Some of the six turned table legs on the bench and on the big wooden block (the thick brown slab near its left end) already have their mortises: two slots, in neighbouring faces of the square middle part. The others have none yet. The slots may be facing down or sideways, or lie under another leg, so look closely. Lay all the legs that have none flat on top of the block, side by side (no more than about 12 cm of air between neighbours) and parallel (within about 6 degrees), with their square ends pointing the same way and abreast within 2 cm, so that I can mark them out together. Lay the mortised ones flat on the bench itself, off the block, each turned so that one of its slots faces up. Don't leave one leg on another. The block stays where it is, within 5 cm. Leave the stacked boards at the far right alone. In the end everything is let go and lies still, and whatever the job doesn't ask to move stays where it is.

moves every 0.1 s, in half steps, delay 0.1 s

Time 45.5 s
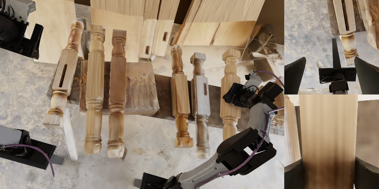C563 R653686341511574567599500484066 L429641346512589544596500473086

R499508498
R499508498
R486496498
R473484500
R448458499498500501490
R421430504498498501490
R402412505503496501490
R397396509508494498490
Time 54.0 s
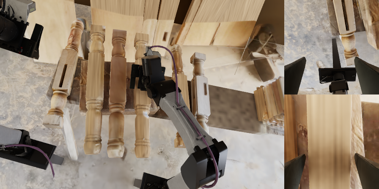C563 R537678346499575566600500503087 L429641346512589543596500473086

R501506488488498499500
R498460492494498501500
R492404502
R482362518513500507500
R453386522517498507500
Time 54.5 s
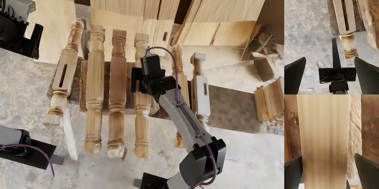C563 R539676342502582557600495503087 L429641346512589543596500473086

R424424523520498508500
R412464517516500505500
R413480514513504503500
R418476519515506504500
R419468521518506504500
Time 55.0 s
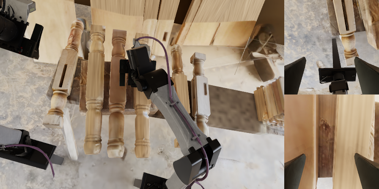C563 R524667344498578563600497508087 L429641346512589543596500473086

R417468522521508505500
R415468523521508505500
R414468521521508505500
R413468523521508507500
R420468523520508508500
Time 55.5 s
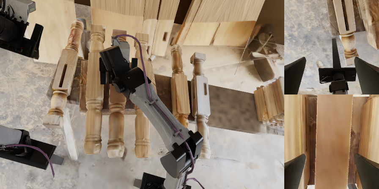C563 R506667345497573568599495509087 L429641346512589543596500473086

R428468521517508507500
R444470517516508505500
R454472514514506506500
R462472513513506507500
R466472513512506505500
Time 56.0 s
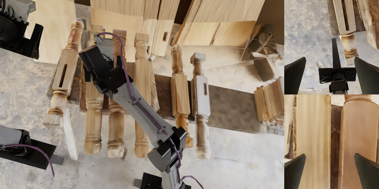C563 R493666347497568573600496509087 L429641346512589543596500473086

R471474510510506506500
R475476508510506506500
R477478507509506504500
R478476509509504504500
R475478508510504506500
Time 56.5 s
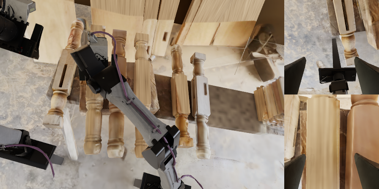C563 R489665348497566575600495508087 L429641346512589543596500473086

R479478508507504505500
R484478508507504505500
R488478508507504505500
R492478506507504505500
R492476506507504505500
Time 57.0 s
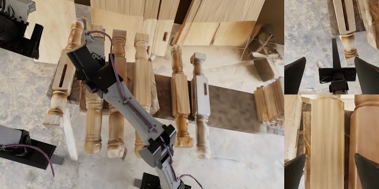C563 R487666349497566575600495508087 L429641346512589543596500473086

R491478504507504505500
R491478504507504505500
R495484503505504506500
R497488504504502504500
R499492503
R499494503
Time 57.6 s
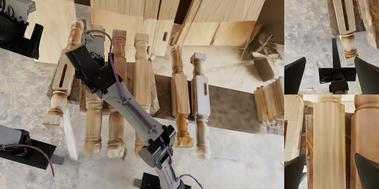C563 R486664349497564577600497507087 L429641346512589543596500473086

R500496500
hold
hold
hold
R504500498
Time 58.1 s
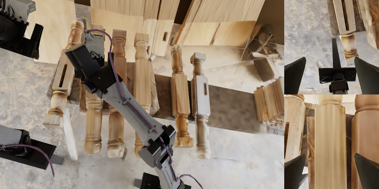C563 R485663350497563578600498507087 L429641346512589543596500473086

R503500496
R503498496
R504496498
R502492499
R502490499
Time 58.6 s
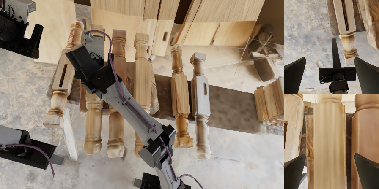C563 R486664349497564577600497507087 L429641346512589543596500473086

R502488499
R502490499
R500490500
R500494500
hold
hold
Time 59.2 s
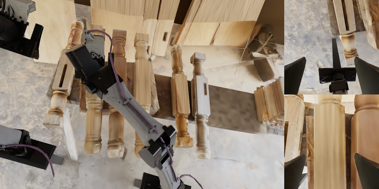C563 R486663349497563578600497506087 L429641346512589543596500473086

R498512496496500500500
R498524492491498500500
R498536492491498500500
R498548492493498499500
R496554493494498501500
R499548494
R499542494
R497538495
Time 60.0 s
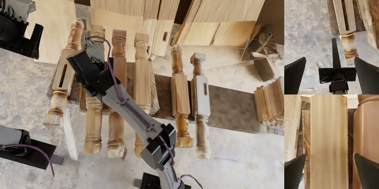C563 R486671348497565576600496507087 L429641346512589543596500473086

R499538494
R499538494
R499532494
R496526497
R496524500
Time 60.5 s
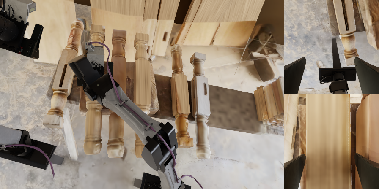C563 R486677348497565576600496507087 L429641346512589543596500473086

R494524501
R494530501
R494528501
R496528500
R497530499495498498500
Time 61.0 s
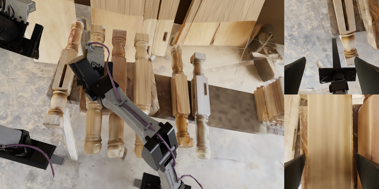C563 R485678349496564577600498507087 L429641346512589543596500473086

R497528499495498498500
R497530499493498499500
R497530499493498499500
R499528498495498498500
R500528500
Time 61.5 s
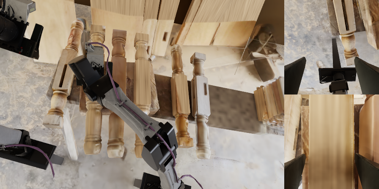C563 R485678349495564577600498508087 L429641346512589543596500473086

R500524500
R501516502
R501514502
R500508500
R500504500
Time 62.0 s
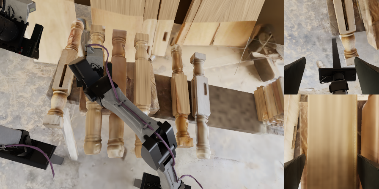C563 R485681348495566575600498508087 L429641346512589543596500473086

hold
hold
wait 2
R500500500500502500460
R500500500500502500460
R498498501500500500460
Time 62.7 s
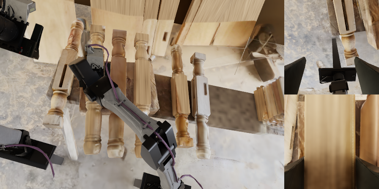C563 R485681349497566575600497507068 L429641346512589543596500473086

R496498500498500501460
R496498500499500503460
R496498500499500503460
R496470488
R497440477
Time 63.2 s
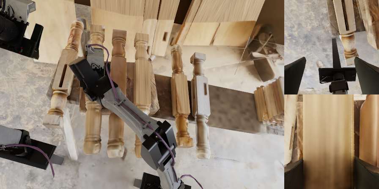C563 R485681349497566575600497507067 L429641346512589543596500473086

R498406465
R495372460506498504490
R487342466514496506490
R482346487524498512490
R481356507531500518490
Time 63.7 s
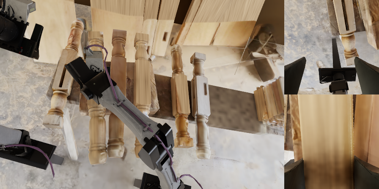C563 R487679339501576565599490510067 L429641346512589543596500473086

R493336508534504519490
R502340513533508517490
R505342518536508518490
R500354522537508520490
R503368519535508516490
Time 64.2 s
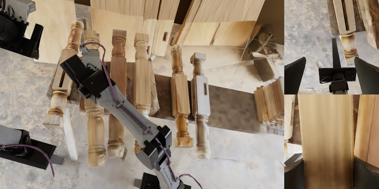C563 R485674337499577564599491511067 L429641346512589543596500473086

R503370519535508516490
R505370518535506516490
R507376519534506514490
R514390515529508512490
R519400511525506510490
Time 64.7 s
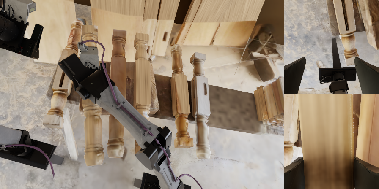C563 R483670338497574568599494511067 L429641346512589543596500473086

R519412506520506508490
R514432502514504506490
R509460500509502504490
R505492497
R499516498
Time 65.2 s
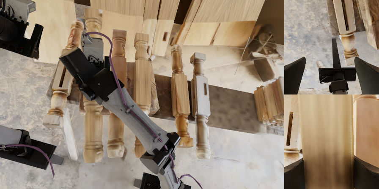C563 R486656340496565576600498507067 L429641346512589543596500473086

R495530498494498496490
R495532498492498497490
R495532498492498497490
R514524497494498492490
R533518499493500486490
R564506502494502479490
R583486505497504477490
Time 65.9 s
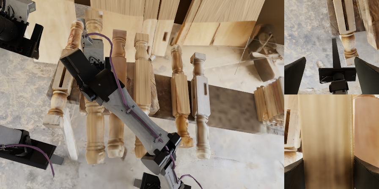C563 R487658339498566575600494508067 L429641346512589543596500473086

R598476511500508478490
R615468511503510474490
R620462511504512473490
R623462508505510470490
R598468507505508475490
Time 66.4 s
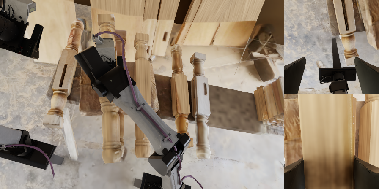C563 R502656340508568573598482507067 L429641346512589543596500473086

R598476504502508472490
R601480505501510470490
R614484503499510467490
R600486503501510470490
R605480503502510468490
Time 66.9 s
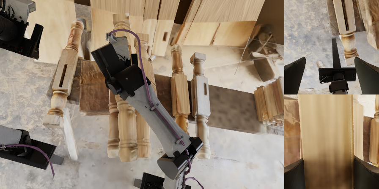C563 R517653341518567572595470504067 L429641346512589543596500473086

R607476504502510468490
R614476505501510466490
R599478506503510470490
R604480506502510468490
R607484504500510464490
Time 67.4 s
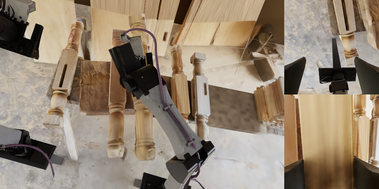C563 R532651342528564572591458501067 L429641346512589543596500473086

R617486502496510462490
R601488501498510465490
R604484497497512463490
R607482495497512463490
R617482493495512460490
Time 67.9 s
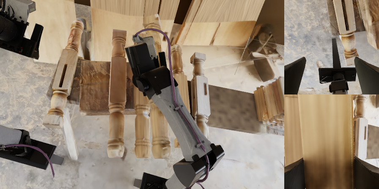C563 R546650344538560570585447499067 L429641346512589543596500473086

R604484493495512464490
R606488492495512464490
R607492491495510464490
R615496489493510463490
R602496485489510465490
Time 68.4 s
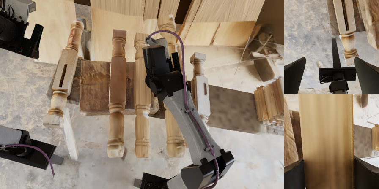C563 R562649345547554570578438496067 L429641346512589543596500473086

R602500485490510467490
R602502489492510470490
R610508487490510471490
R593506485487508475490
R590514484487506478490
